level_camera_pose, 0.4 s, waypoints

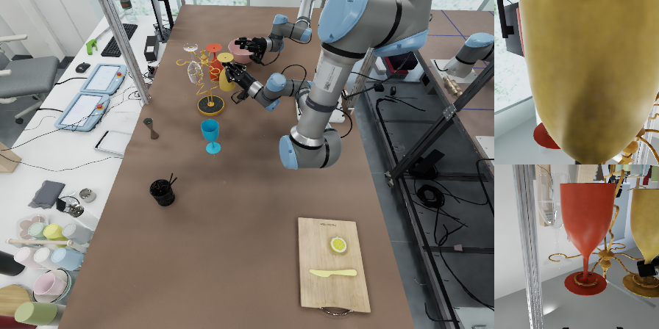R -38 754 1274, -75 -33 -57, 60 1 -80, 46. L -101 744 1094, -75 -34 57, -60 0 -80, 14. Camera 1021, 1 83 56, 100 -1 0
R490688568425467443560501420046 L475686523425466557440500420014

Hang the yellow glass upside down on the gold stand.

R491688568424467444560500420046 L476687525425466557440500420000
